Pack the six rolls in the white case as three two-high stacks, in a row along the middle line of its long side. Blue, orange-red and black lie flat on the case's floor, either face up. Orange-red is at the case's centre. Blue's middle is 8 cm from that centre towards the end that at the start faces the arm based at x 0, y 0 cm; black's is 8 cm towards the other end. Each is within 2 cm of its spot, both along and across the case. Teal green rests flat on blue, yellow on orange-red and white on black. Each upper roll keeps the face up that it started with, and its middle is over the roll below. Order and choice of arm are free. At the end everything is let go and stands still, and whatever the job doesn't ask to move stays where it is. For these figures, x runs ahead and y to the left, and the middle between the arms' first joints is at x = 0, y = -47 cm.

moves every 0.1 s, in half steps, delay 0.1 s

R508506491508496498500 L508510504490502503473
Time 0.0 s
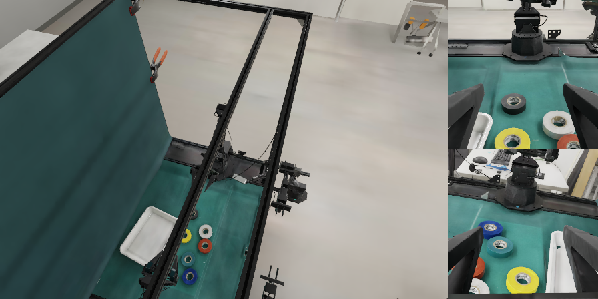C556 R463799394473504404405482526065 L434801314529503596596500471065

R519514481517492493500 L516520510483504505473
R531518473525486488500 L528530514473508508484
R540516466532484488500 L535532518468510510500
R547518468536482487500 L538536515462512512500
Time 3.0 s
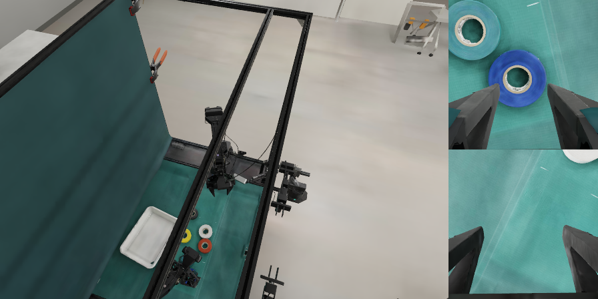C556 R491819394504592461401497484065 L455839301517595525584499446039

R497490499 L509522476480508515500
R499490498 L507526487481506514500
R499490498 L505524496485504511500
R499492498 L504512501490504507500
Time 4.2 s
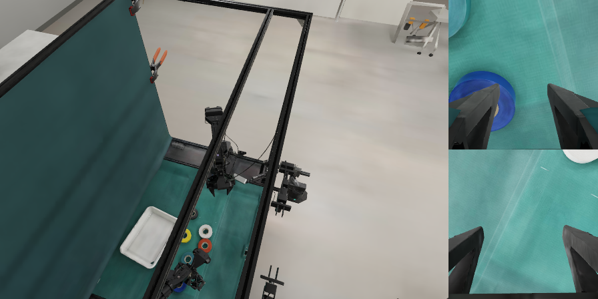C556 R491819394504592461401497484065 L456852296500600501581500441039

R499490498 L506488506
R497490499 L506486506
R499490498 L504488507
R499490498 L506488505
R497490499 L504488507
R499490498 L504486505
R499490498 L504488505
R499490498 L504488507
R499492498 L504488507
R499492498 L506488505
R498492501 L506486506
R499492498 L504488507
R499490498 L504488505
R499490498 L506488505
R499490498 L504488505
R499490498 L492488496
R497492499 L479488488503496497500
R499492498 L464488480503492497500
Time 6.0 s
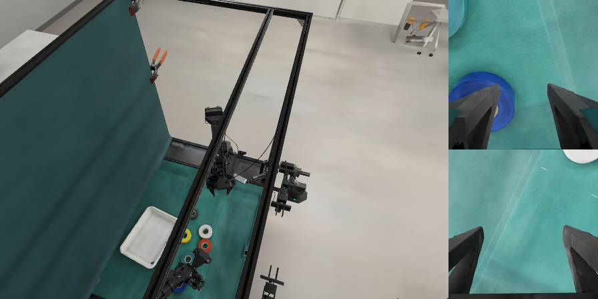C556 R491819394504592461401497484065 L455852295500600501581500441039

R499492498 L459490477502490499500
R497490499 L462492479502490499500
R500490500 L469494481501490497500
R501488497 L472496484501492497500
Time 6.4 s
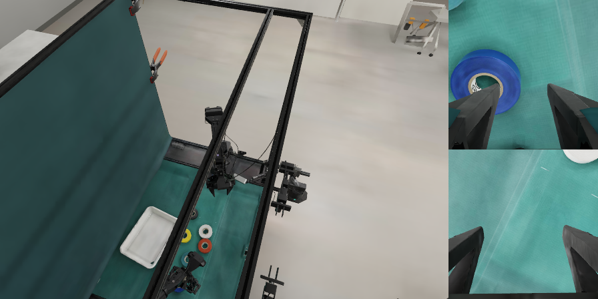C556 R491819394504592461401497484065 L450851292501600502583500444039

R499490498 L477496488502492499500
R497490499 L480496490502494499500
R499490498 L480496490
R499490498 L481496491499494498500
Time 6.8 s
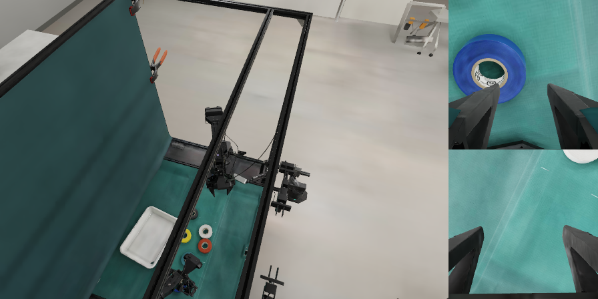C556 R491819394504592461401497484065 L447851289501600502584500446039

R497490499 L481498491
R499490498 L485498492
R499490498 L491496497
R497490499 L496496499
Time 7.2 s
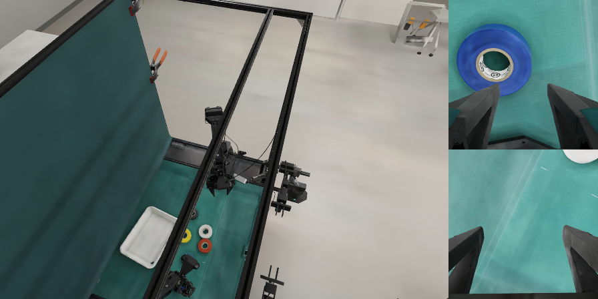C556 R491819394504592461401497484065 L444852288501600502586500448039

R499490498 L495496497
R499490498 L496496499
R497490499 L495496497
R499490498 L497496499
R499490498 L497496499
R499490498 L496496499
R499490498 L496496499
R497490499 L498496501
R497492499 L496496499
R499490498 L497496499
R499490498 L497496499
R499490498 L499494503
R499490498 L496496499
R497490499 L496496501
R499490498 L496496501
R499492498 L496518501
R499490498 L495542504
R499490498 L495556504
R499490498 L494562502
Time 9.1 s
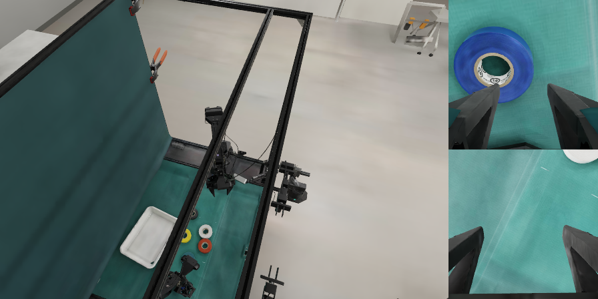C556 R491819394504592461401497484065 L444856288501600502586500448039

R499490498 L497548503
R499492498 L496534501
R499492498 L496520499
R499490498 L495514497
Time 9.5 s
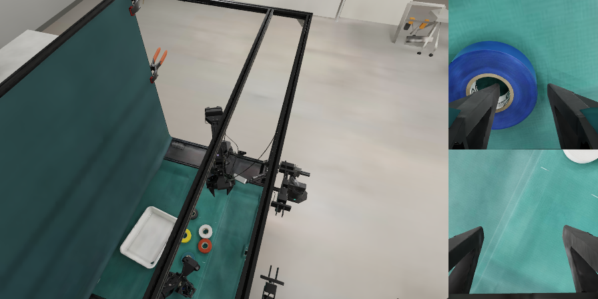C556 R491819394504592461401497484065 L444864289501600502586500448039

R499490498 L496508499500498500461
R497492499 L495504497498498501461
R499490498 L496500499500498500474
R499490498 L496498501500498500476
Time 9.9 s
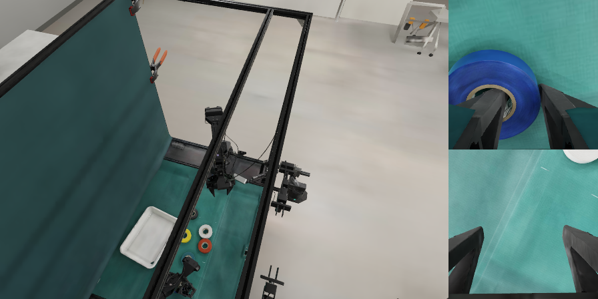C556 R491819394504592461401497484065 L444866289501600501586500448025

R499490498 L499478503502498499476
R499490498 L502458508504500499476
R499492498 L504422511505498496490
R499492498 L506398511505498496490
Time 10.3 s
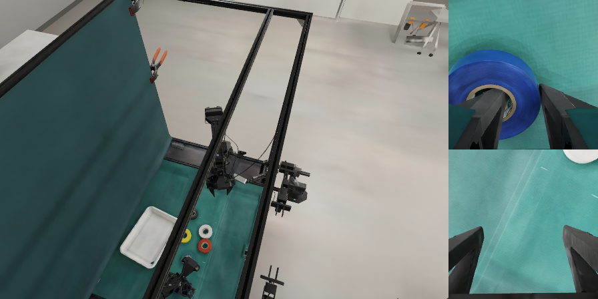C556 R491819394504592461401497484065 L443863288500600501586500448025

R497490499 L482386523
R497490499 L461384535502496499490
R500492500 L442416550502494499490
R498494501 L435446554504494499490
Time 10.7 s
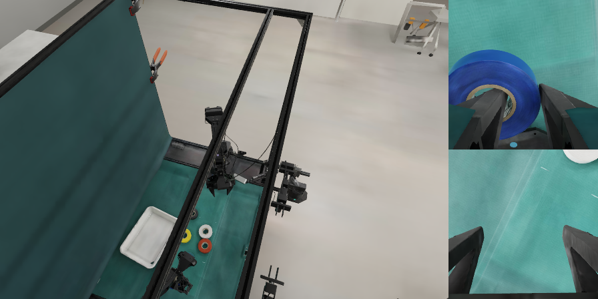C556 R491819394504592461401497484065 L440846292500600501586500449025

R499492498 L433468555502494499490
R499492498 L453476542504496499490
R497492499 L454484542504496499490
R499492498 L449486550
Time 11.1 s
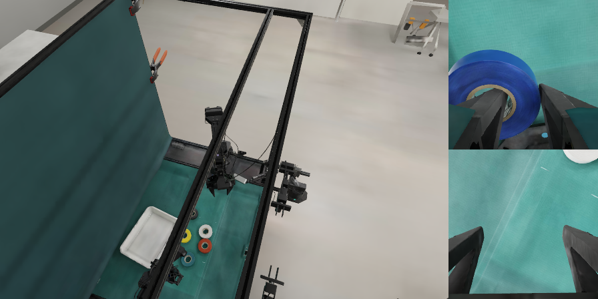C556 R491819394504592461401497484065 L429842300500600501587500450025

R499492498 L435488560504494499490
R499490498 L452486547504494499490
R497492499 L454486546506496498490
R499490498 L449486550506498498490
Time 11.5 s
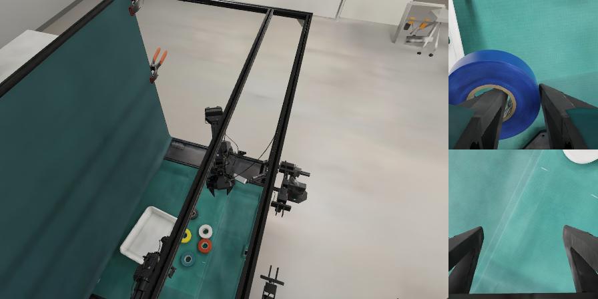C556 R491818394504592460401497484065 L421842306500600500588500452025

R499492498 L435486560506494498490
R498494501 L450486547506494500490
R500492500 L450486547506494500490
R498494501 L447486552506498500490
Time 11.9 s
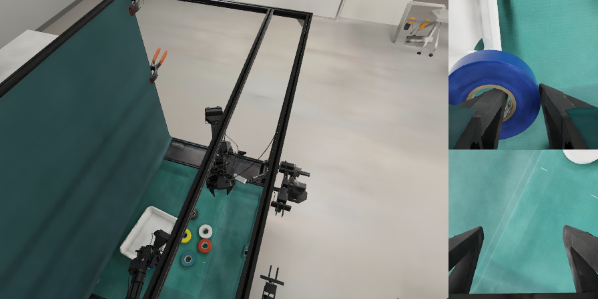C556 R491818394504592460401497484065 L412842314500600500589500454025

R498494501 L433486559506496500490
R498494501 L447482546506496500490
R500494500 L449484545506498500490
R498494501 L445488551506498500490
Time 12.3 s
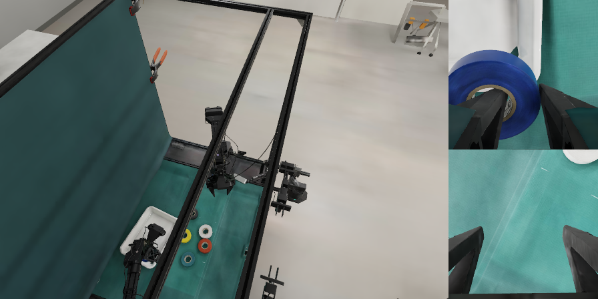C556 R491818394504592460401497484065 L402842322500600500589500454025

R499492498 L436488556506496500490
R497494499 L447486544506496500490
R499494498 L459494536506496500490
R498496501 L468500531506498500490
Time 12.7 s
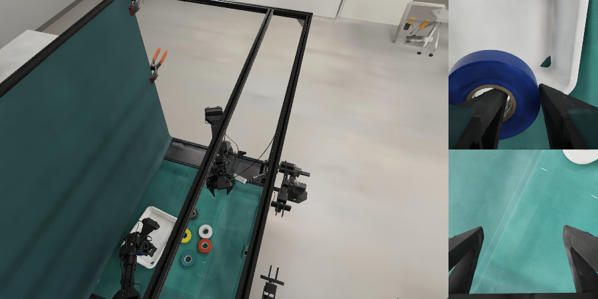C556 R491818394504592460401497484065 L395844329500600500590500456025

R499494498 L467504529506498500490
R500492500 L474496523508498499490
R497494499 L484498516506498500490
R497492499 L491498511506500500490
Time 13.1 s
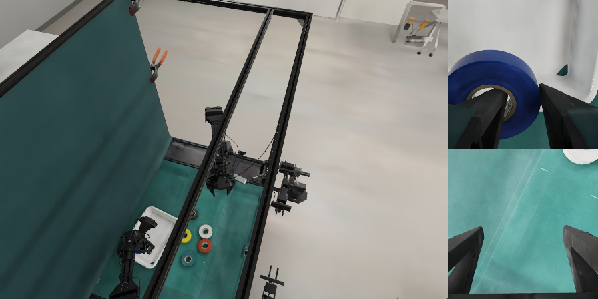C556 R491818394504592460401497484065 L391848332500600499590500456025

R497494499 L494498508506500500490
R497494499 L494498506506500500490
R498494501 L495500504506498500490
R499494498 L496502499
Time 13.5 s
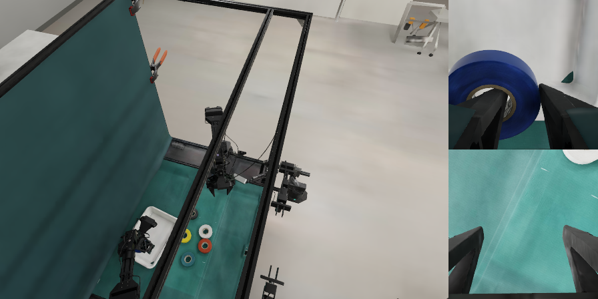C556 R491818394504592460401497484065 L390850334500600501590500456025

R499494498 L496500499
R496494499 L495496497
R498494501 L497490499
R498496501 L496488501
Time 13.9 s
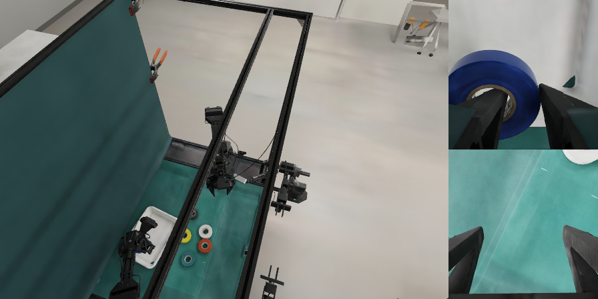C556 R491818394504592460401497484065 L390852334500600501590501456025

R498492501 L496488499
R499494498 L494486502
R498496501 L496486499
R497494499 L496484501
R497494499 L496486499
R498494501 L496484499
R497494499 L494486500
R497492499 L496484499
R497494499 L496484499
R500494500 L496484499
R500494500 L495512497
R500492500 L497538497
R500494500 L497562497
R498492501 L497568499
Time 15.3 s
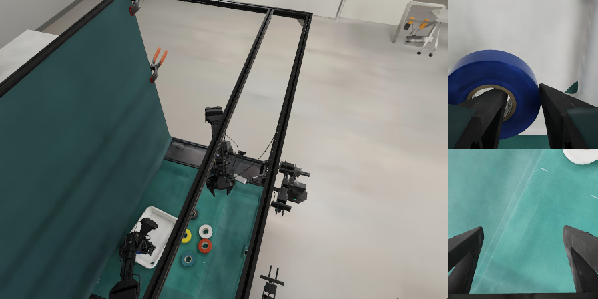C556 R491818394504592460401497484065 L390857333500600502590501456025

R498494501 L497552497
R498492501 L497534499
R500494500 L494516502
R497494499 L496508501
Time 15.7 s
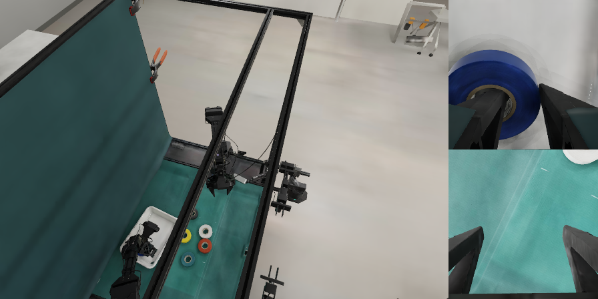C556 R491818394504592460401497484065 L390867333500600502590501457025

R498494501
R499496498 L496494499
R498496501 L496494499502500499514
R498494501 L497494499502500499511
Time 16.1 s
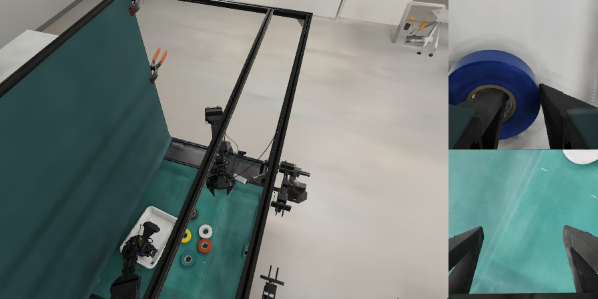C556 R491818394504592460401497484065 L390868333500600502590501456025

R498494501 L496492501503500501510
R498492501 L496494499
R497494499 L495474506504498501500
R497494499 L494454508506500500500
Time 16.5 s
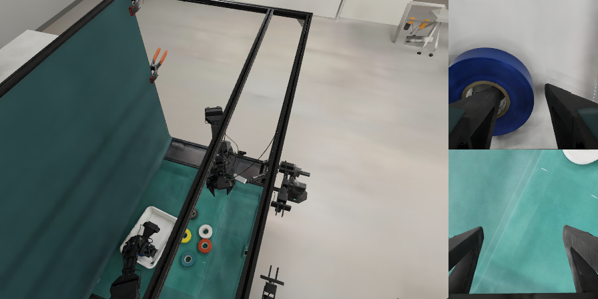C556 R491818394504592460401497484065 L390868333500600502590501456035

R498494501 L495418510507500502500
R497494499 L494390514509500501500
R499494498 L509372510507500502500
R497494499 L523368505504502501500
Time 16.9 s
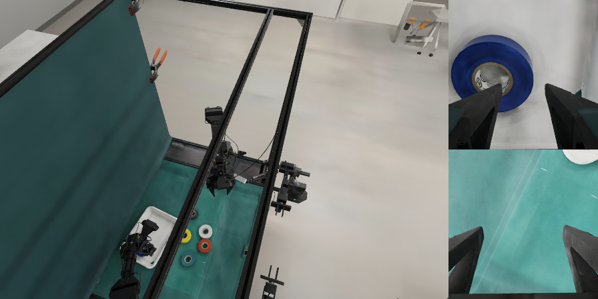C556 R491818394504592460401497484065 L390858333500600501590500456035

R499492498 L548394506504502501505
R498494501 L572422509504504501505
R498494501 L580444508504504501500
R497494499 L582458508504504501500
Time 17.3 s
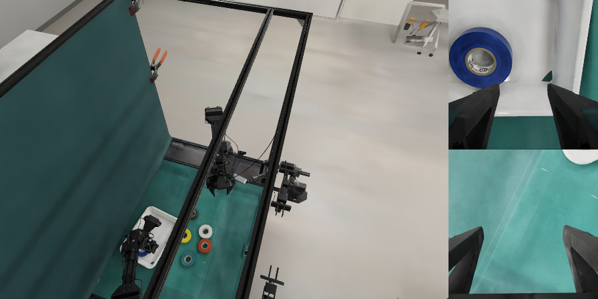C556 R491818394504592460401497484065 L398845333500600500589500455039

R498496501 L582468508506504500500
R499494498 L585474509506504500500
R499494498 L585478509506504500500
R498494501 L588480508506504498500
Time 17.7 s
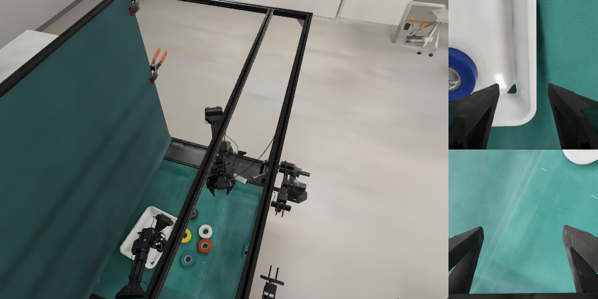C556 R491818394504592460401497484065 L413843333500600500589500453039

R498496501 L587480508506504498500
R497492499 L585480511506504498500
R500496500 L585484509506504500500
R500496500 L587484508
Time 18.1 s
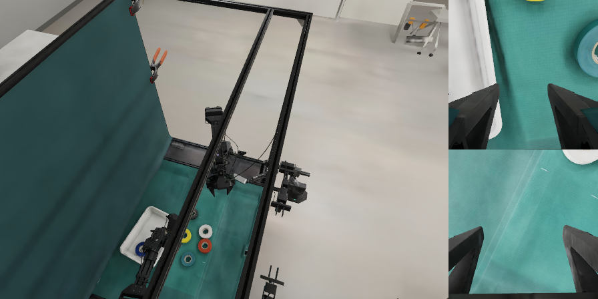C556 R491818394504592460401497484065 L427842334501600501588500452039

R498496501 L587484510504504499500
R497492499 L587484510504504499500
R500492500 L587484508
R498496501 L587486508504504499500
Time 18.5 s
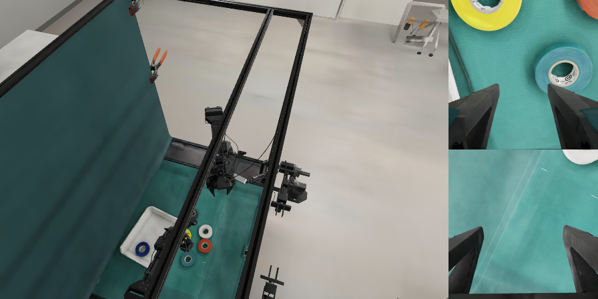C556 R491818394504592460401497484065 L442842334501600501587500450039

R497494499 L587484510506504498500
R498494501 L587484510506504498500
R497494499 L587486508504504499500
R497494499 L588488506
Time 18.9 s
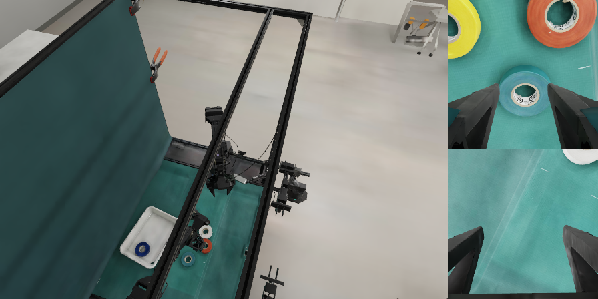C556 R491818394504592460401497484065 L457842335501600501586500449039

R497494499 L584488507
R497494499 L557484507505502496500
R498494501 L544494507505502496500
R497494499 L536502507
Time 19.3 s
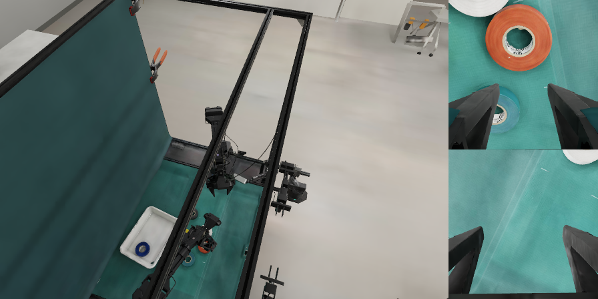C556 R491818394504592460401497484065 L469843335500600501585500447039

R498496501 L536504507
R498496501 L530496507505502496500
R500494500 L517498507506502498500
L511498507505500496500
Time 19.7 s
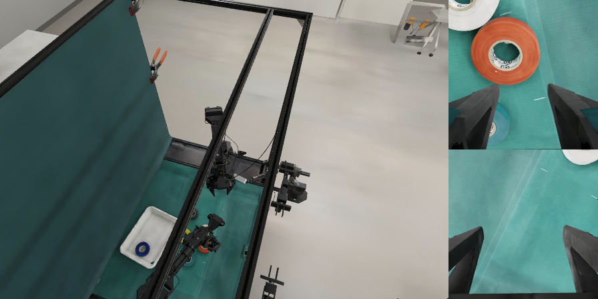C556 R491818394504592460401497484065 L473847335500600501585500447039

R497492499 L508498506505500496500
R497494499 L504500505
R497494499 L503504501
R500496500 L502504499
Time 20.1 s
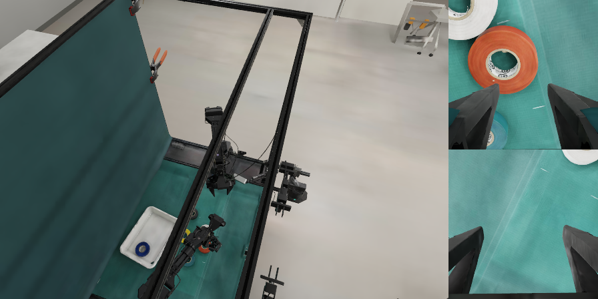C556 R491818394504592460401497484065 L474849336501600502585500447039

R498496501 L504502499
R498494501 L502496499
R497494499 L503490501
R497494499 L503486501
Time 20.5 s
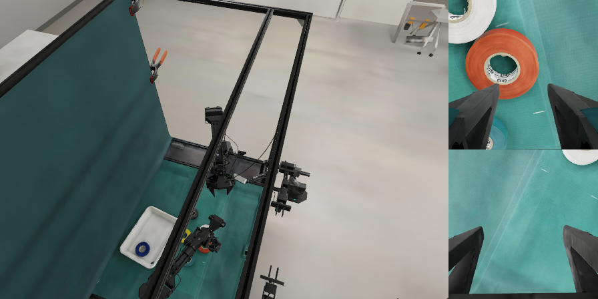C556 R491818394504592460401497484065 L474852336501600502585500447039

L502486499
L504486499
L502486499
L503484501
L503486501
L502486499
L504486501
L503486501
L503486501
L502484499
L502486499
L503486501
L503508495
L505532490500500500500
L503548491
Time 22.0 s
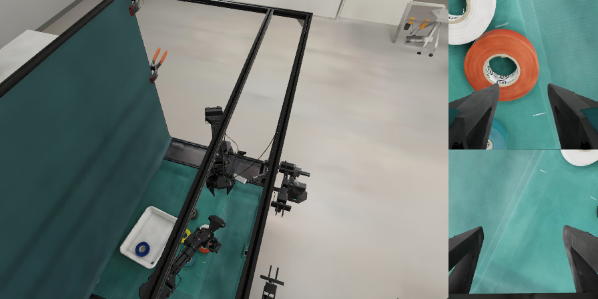C556 R491817394504591459401497484065 L474854336501600502585500447039

L505552494
L505538496
L504524499
L506508500
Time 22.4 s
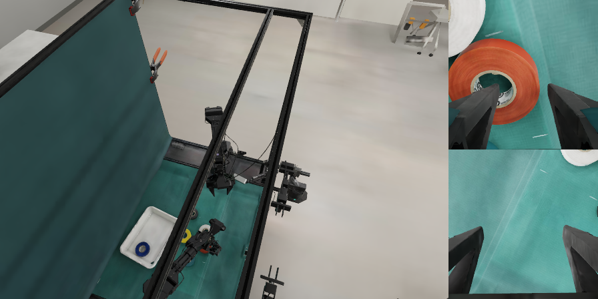C556 R491817394504591459401497484065 L474864335500600501585500447039

L504502499
L502498499502500499460
L504492501503500497460
L502490499504500499474
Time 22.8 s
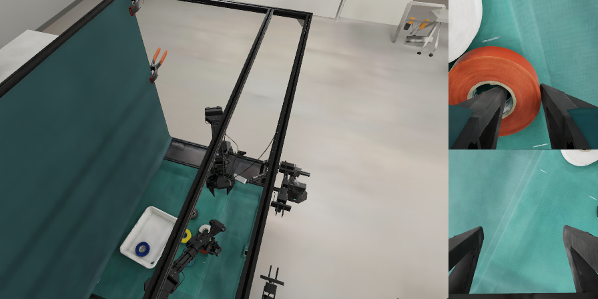C556 R491817394504591459401497484065 L474866335500600501585500447025

L503488501504500499476
L505470503505500496476
L509450508507500496476
L509414508507500496490
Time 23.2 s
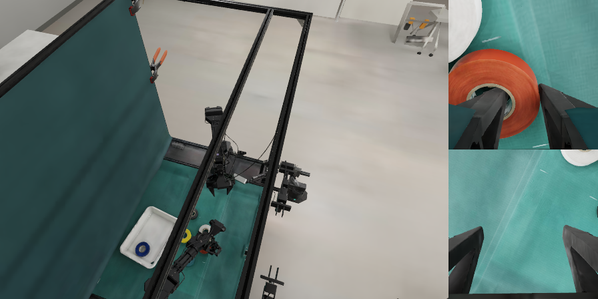C556 R491817394504591459401497484065 L474866335500600501585500447024

L507382510507498496490
L486364515507498496490
L461362517507496496490
L436392522507496496490
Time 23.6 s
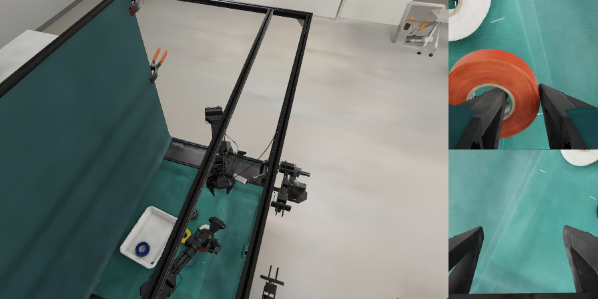C556 R491817394504591459401497484065 L473853334499600499585500447024

L418422526507494496490
L417440529507494496490
L414458521506496498490
L416468518506496498490
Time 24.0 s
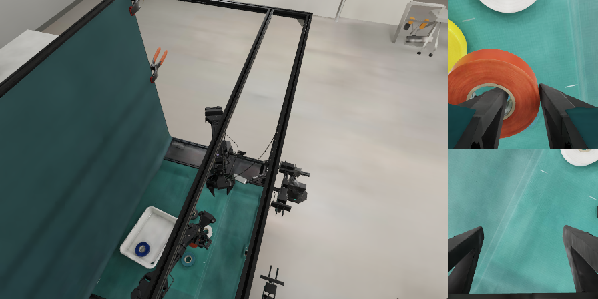C556 R491817394504591459401497484065 L460844338500600500586500449024

L415474516504496499490
L416474518506496498490
L416474518506496498490
L414472519506496498490
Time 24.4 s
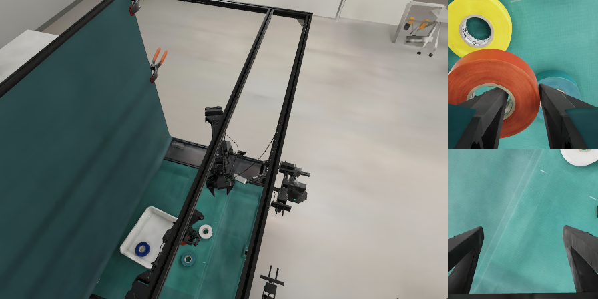C556 R491817394504591459401497484065 L446844341499600499587500451024

L412474520506496498490
L414474521508496498490
L416476518506494498490
L416474520506494498490
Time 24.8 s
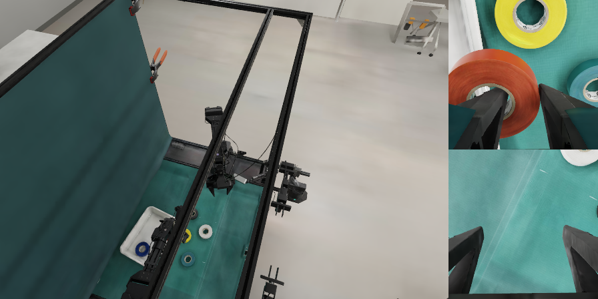C556 R491817394504591459401497484065 L431844345500600499588500452024

L414474521506496498490
L417474522506496500490
L416480527508496499490
L416486525506496500490
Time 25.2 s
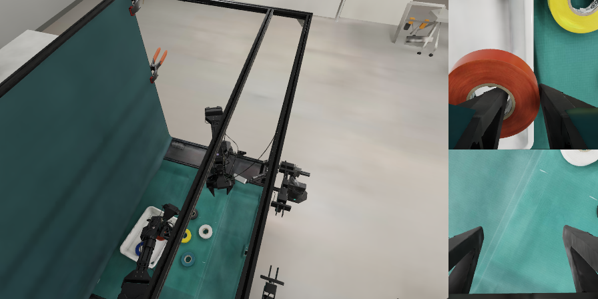C556 R491817394504591459401497484065 L417843347500600499589500454024

L420488525506498500490
L445484519
L455494518506498500490
L466498517506500500490
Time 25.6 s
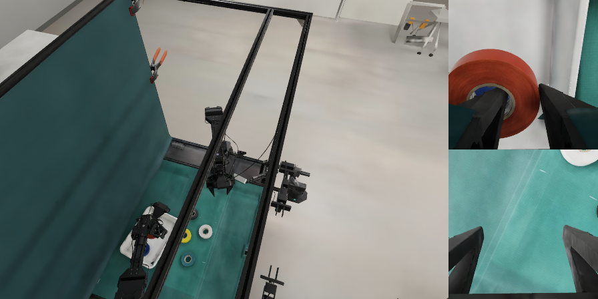C556 R491817394504591459401497484065 L405844350500600499590500456024

L468504517
L473496515506498500490
L483496512506498500490
L493498511506500500490
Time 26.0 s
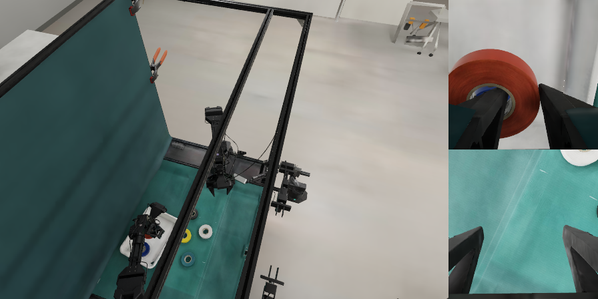C556 R491817394504591459401497484065 L401848351500600499590500456024

L497498509506500500490
L497500505
L496502501
L499502503
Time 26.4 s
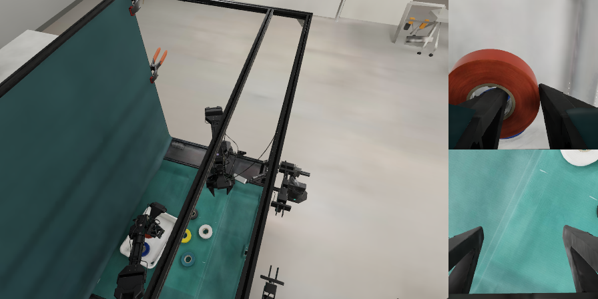C556 R491817394504591459401497484065 L400850352500600500590500456024

L498502501
L498496501
L498490501
L499486503
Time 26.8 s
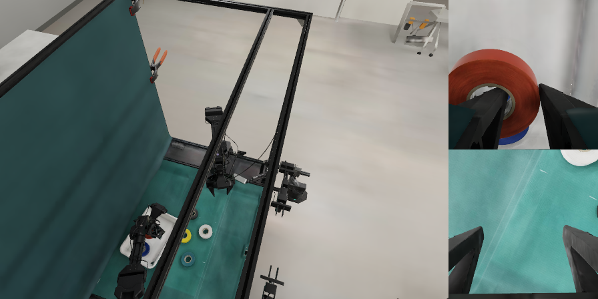C556 R491817394504591459401497484065 L400852352500600500590500456024

L497484503
L498486501
L498486501
L496486501
L498486501
L501484502
L496484501
L498486501
L496486501
L499486503
L499484503
L497510503
L495536504
L497556503
L497558503
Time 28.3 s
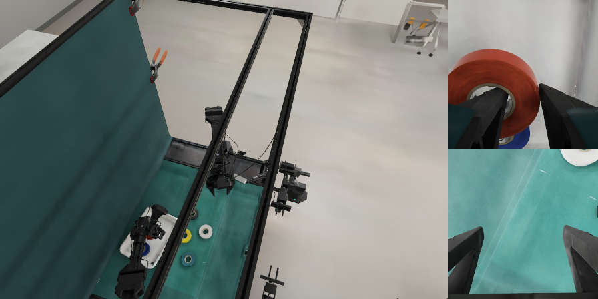C556 R491817394504591459401497484065 L400858352500600500590500456024

L496542499
L492526494
L492510494
L492502496
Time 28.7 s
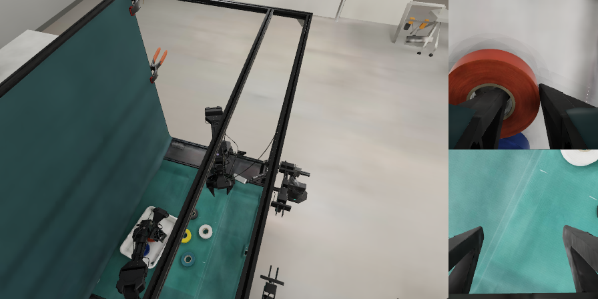C556 R491817394504591459401497484065 L400867351500600500590500456024

L496492499
L494488502
L496488501506500500514
L496488501506500500512
